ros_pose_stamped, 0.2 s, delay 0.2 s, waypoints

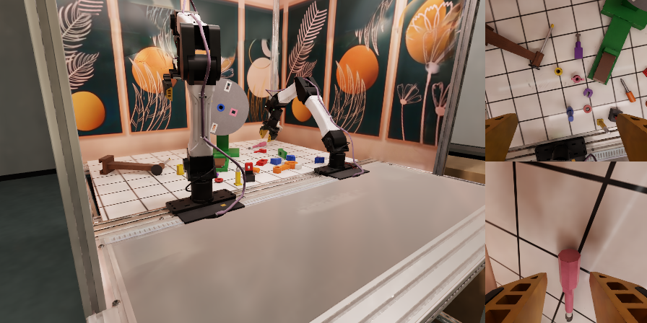R 543 -364 47, 38 12 -92, -88 -24 -40, 39. L 248 240 300, 37 -9 -92, -19 -98 2, 93. Camera -667 608 328, 80 -54 -26, -55 -83 0
right_pose: {position: {x: 0.5434, y: -0.3637, z: 0.0469}, orientation: {x: -0.780, y: 0.592, z: -0.117, w: 0.167}}
right_gripper: {position: 0.0389}
left_pose: {position: {x: 0.2481, y: 0.2396, z: 0.3002}, orientation: {x: 0.976, y: -0.092, z: 0.193, w: 0.028}}
left_gripper: {position: 0.0930}

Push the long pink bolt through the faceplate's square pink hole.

right_pose: {position: {x: 0.5464, y: -0.3634, z: 0.0439}, orientation: {x: -0.778, y: 0.594, z: -0.117, w: 0.167}}
right_gripper: {position: 0.0384}
left_pose: {position: {x: 0.2476, y: 0.2402, z: 0.2997}, orientation: {x: 0.976, y: -0.093, z: 0.195, w: 0.026}}
